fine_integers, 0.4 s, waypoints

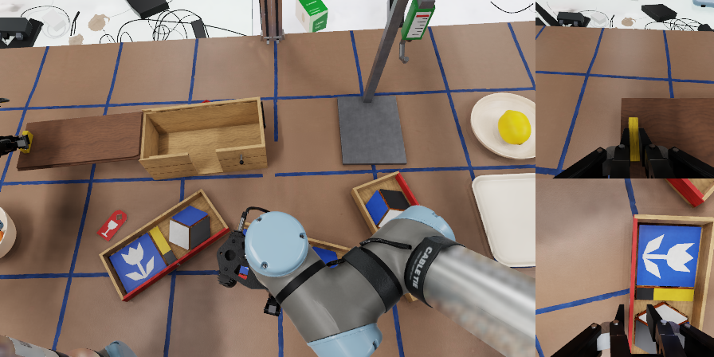R 274 -5 85, -1 0 -100, 97 -24 -1, 29. L 600 584 135, 64 5 -77, 8 -100 0, 13. Camera 177 -12 798, 42 4 -91, -2 -100 -5
27424,-487,8518,-24717,-19288,74,2853,60009,58396,13499,-29294,-1261,-10549,1260

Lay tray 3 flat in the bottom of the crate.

27195,-1261,7335,-24931,-19012,55,2797,60008,58382,13500,-29298,-1249,-10557,0
